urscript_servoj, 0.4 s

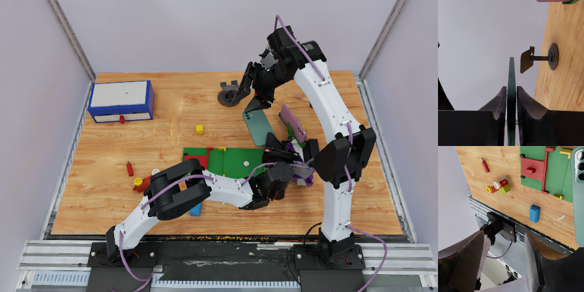R joints 21 117 129 -75 -33 39, 366 -45 276, 16 65 -74, -12 -74 -67, 45. L joints -72 130 80 43 -58 84, 322 -143 166, 97 -23 -6, -6 -1 -100, 8. Camera -196 -4 958, 52 2 -85, 1 -100 -2
servoj([0.3597, 2.0360, 2.2490, -1.3101, -0.5809, 0.6873]) # right
rq_move(129) # right
servoj([-1.2486, 2.2614, 1.4034, 0.7567, -1.0101, 1.4658]) # left
rq_move(234) # left

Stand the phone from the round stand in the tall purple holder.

servoj([0.3581, 2.0599, 2.2502, -1.2898, -0.6116, 0.6958]) # right
rq_move(255) # left
